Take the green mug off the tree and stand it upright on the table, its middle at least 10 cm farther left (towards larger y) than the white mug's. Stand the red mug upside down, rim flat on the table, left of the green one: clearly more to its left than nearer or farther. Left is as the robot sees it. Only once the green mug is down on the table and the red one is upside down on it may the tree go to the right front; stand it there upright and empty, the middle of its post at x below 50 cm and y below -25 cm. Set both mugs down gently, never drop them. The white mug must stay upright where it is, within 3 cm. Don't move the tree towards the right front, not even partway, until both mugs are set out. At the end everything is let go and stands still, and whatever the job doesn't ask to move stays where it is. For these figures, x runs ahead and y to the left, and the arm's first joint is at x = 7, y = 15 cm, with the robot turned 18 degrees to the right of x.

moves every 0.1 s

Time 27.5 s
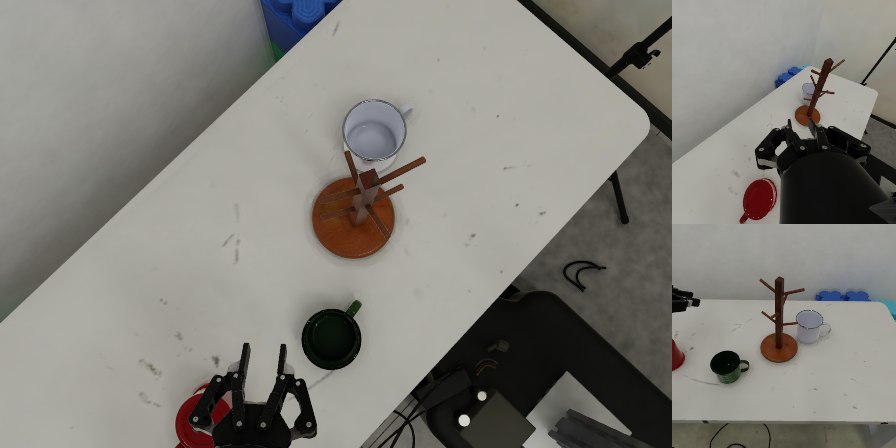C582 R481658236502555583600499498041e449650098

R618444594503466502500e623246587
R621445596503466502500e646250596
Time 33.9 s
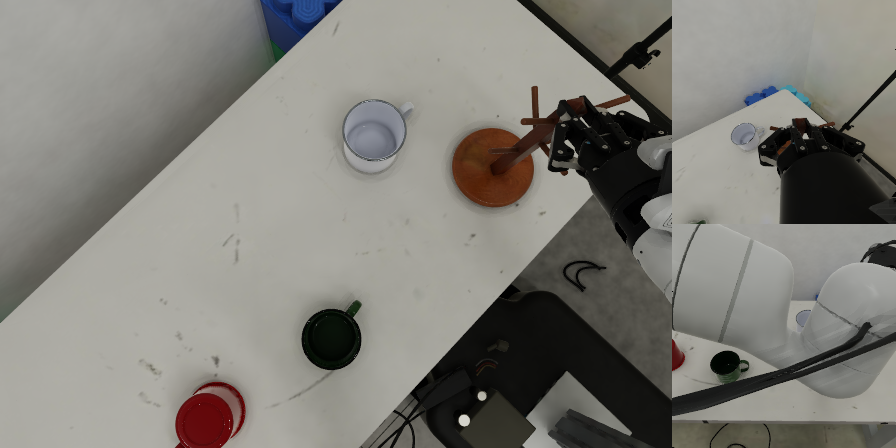C582 R574654310483553583598501520022e542571177

hold
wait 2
R500500500500501500527
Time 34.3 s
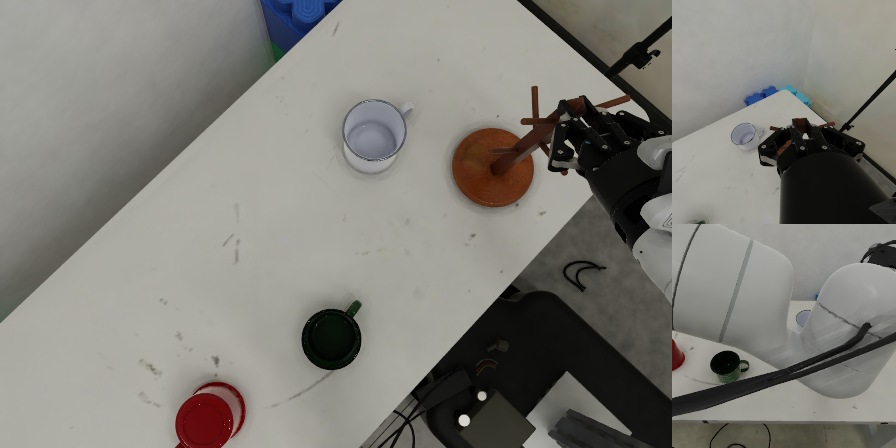C582 R574654310483553583598501519024e542571177

R500500500500501500527
R499499499500500499522
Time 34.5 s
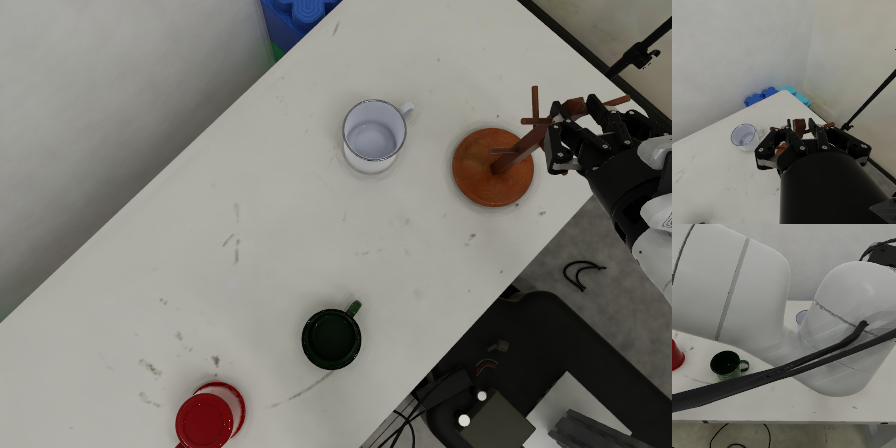C582 R574653310484553583598501519043e541571177

R500500498500500499505
R501497494
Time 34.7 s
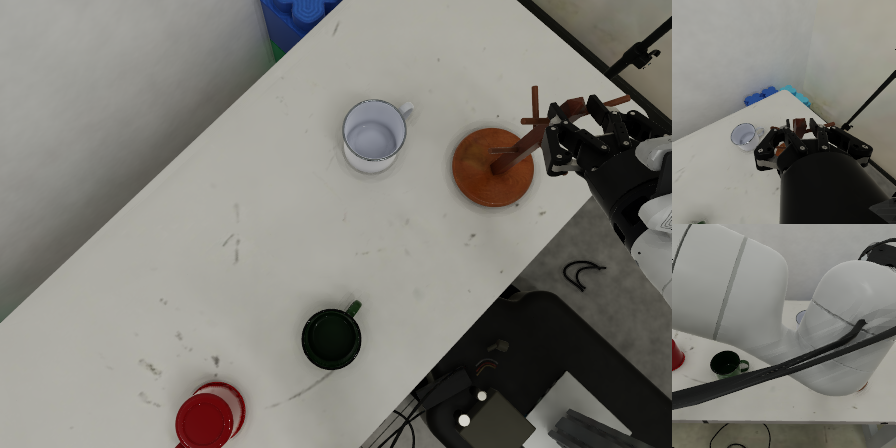C582 R574653310484553583598500519047e541571177

R503494489
R504486480
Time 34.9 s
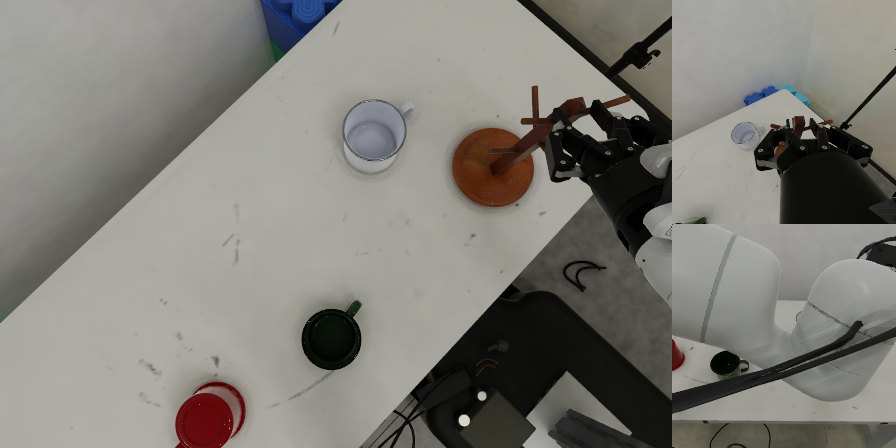C582 R575652307484554583598500519047e540570174

R505481472
R506477469
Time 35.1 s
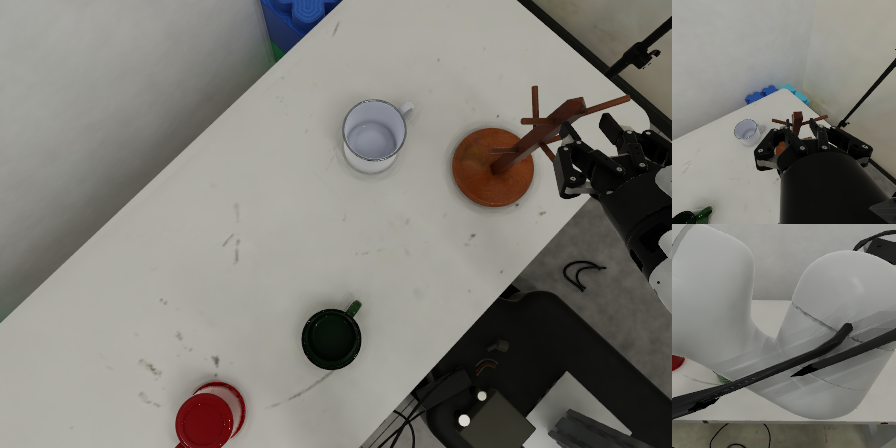C582 R576648301484554583598500519047e539569169

R506477469
R505482477
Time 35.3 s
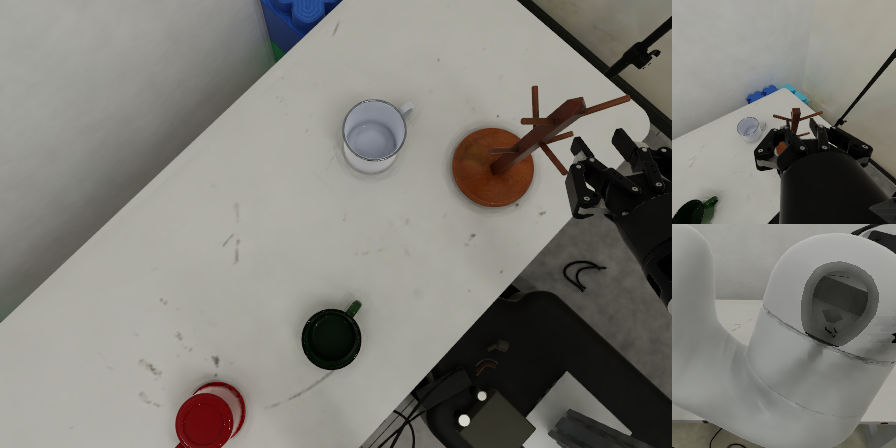C582 R577644295484554583598500519047e539568164

R503488485
R501495493
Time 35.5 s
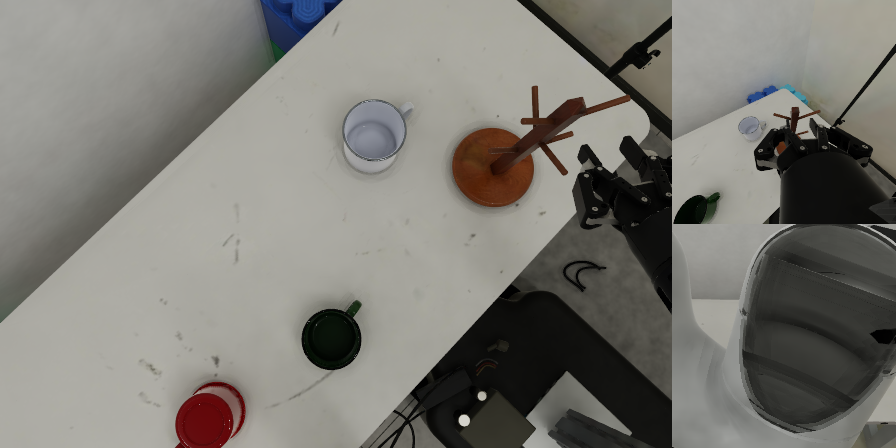C582 R578643293484553583598500519047e538567162

R500498497
hold
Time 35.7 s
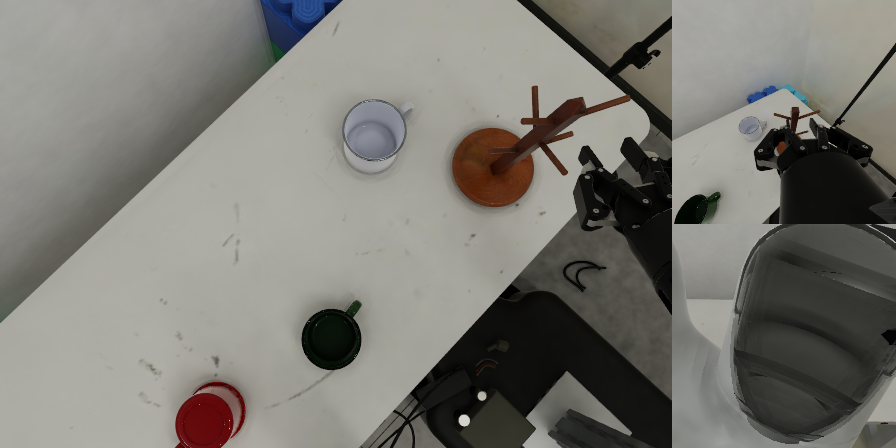C582 R577642293484553583598500519047e538567161

hold
hold
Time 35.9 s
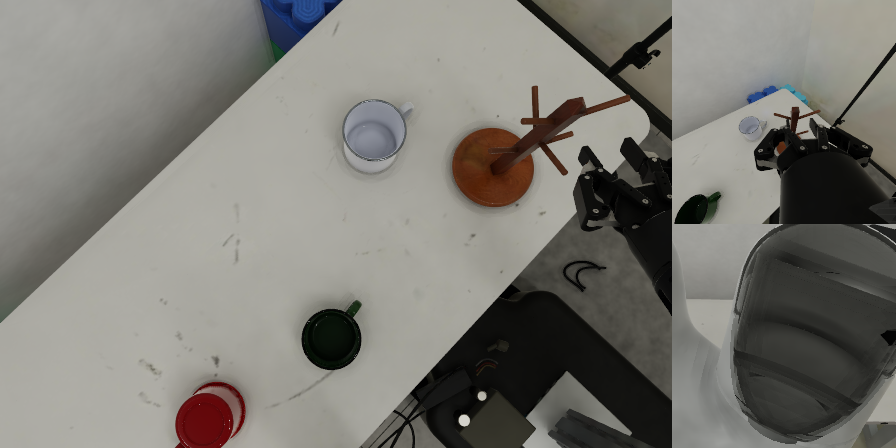C582 R577643293484553583598500519047e538567161

hold
hold
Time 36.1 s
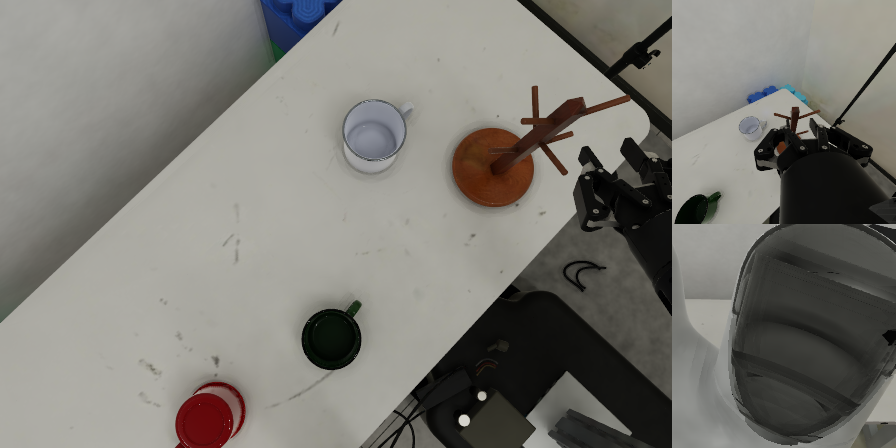C582 R577642293484553583598500519047e538567161

hold
hold
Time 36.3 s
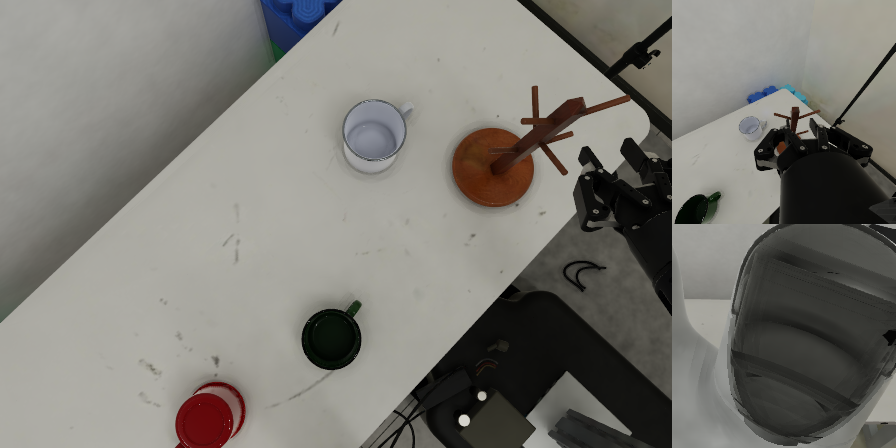C582 R577642293484553583598500519047e538567161

hold
hold
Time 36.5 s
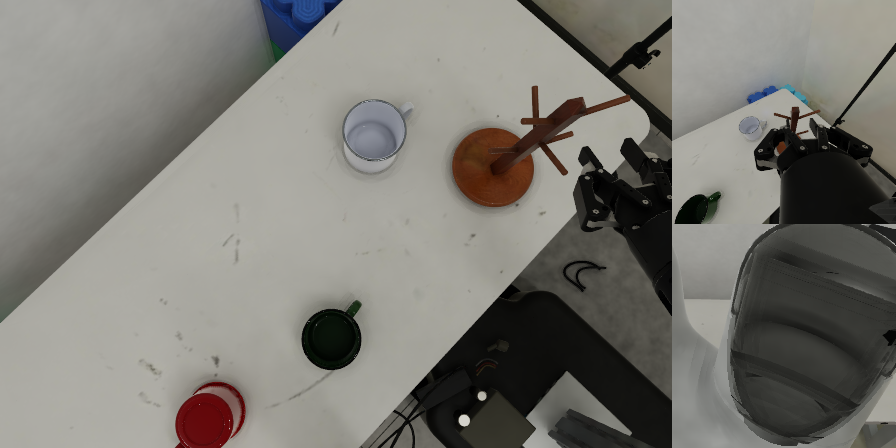C582 R577642293484553583598500519047e538567161

hold
hold
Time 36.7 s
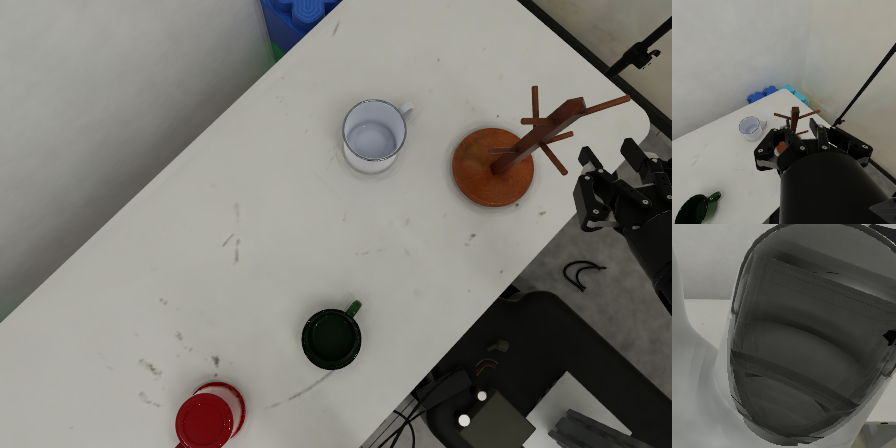C582 R577642293484553583598500519047e538567161

done
